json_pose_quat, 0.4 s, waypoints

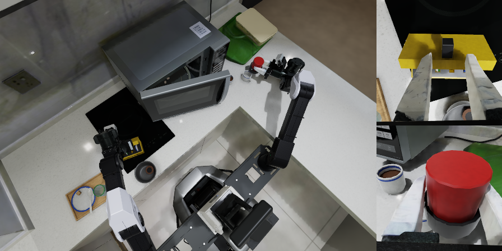R 406 -663 101, 95 32 -3, 32 -95 -2, 56. L 512 158 133, 51 -20 -84, -36 -93 0, 35. Camera 164 69 926, 26 -23 -94, -66 -75 0
{"right": {"position": [0.406, -0.663, 0.101], "rotation": [0.118, -0.710, -0.110, -0.686], "gripper": 0.056}, "left": {"position": [0.512, 0.158, 0.133], "rotation": [0.053, 0.943, -0.175, 0.278], "gripper": 0.035}}

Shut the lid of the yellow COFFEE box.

{"right": {"position": [0.412, -0.625, 0.107], "rotation": [0.120, -0.708, -0.114, -0.687], "gripper": 0.016}, "left": {"position": [0.512, 0.157, 0.133], "rotation": [0.053, 0.944, -0.175, 0.276], "gripper": 0.034}}
